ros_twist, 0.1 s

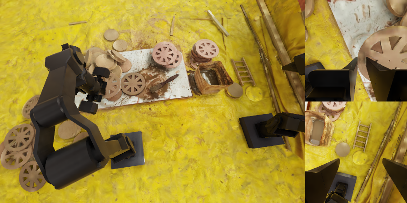R 212 -351 210, 28 8 -96, 25 -97 0, 86. L 235 384 86, -1 -1 -100, 94 -33 0, 13. Camera 14 189 609, 30 -3 -95, -13 -99 -1

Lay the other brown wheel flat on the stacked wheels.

right_twist: {linear: {x: 0.000, y: 0.000, z: 0.000}, angular: {x: 0.00, y: 0.00, z: 0.00}}
right_gripper: {position: 0.086}
left_twist: {linear: {x: 0.033, y: -0.220, z: -0.041}, angular: {x: 0.00, y: -0.01, z: -0.53}}
left_gripper: {position: 0.000}
